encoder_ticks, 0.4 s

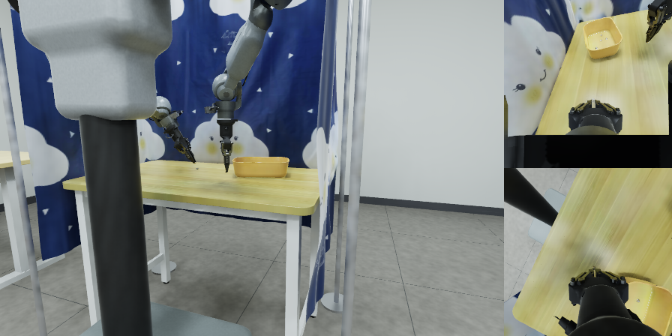R joints 39 67 -113 95 37 -22 -37, 420 -117 54, -2 0 -100, 86 51 -2, 8. L joints 6 -55 41 -59 -9 13 50, 606 142 44, 22 -47 -85, -97 -15 -17, 12. Camera -587 -595 265, 92 34 -18, 35 -94 -1
2488,2814,764,3124,2471,1794,1623,8,2118,1419,2511,1378,1941,2195,2620,12

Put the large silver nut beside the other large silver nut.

2467,2845,752,3137,2504,1762,1685,0,2131,1400,2483,1433,1962,2170,2618,0
